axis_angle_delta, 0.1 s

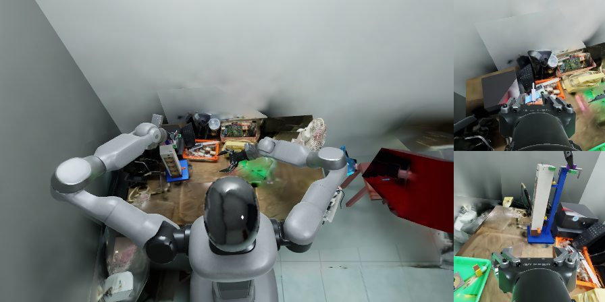R 481 44 184, 2 87 -50, 99 3 10, 92. L 581 255 338, 52 -20 -83, -32 -95 2, 36. Camera -193 9 1502, 49 -1 -87, -6 -100 -2

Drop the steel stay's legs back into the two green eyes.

right position: 0.0 0.0 0.0; gripper: 9.2
left position: 0.0 0.0 0.0; rotation: 0.94 -0.32 -0.07 0.4; gripper: 0.0
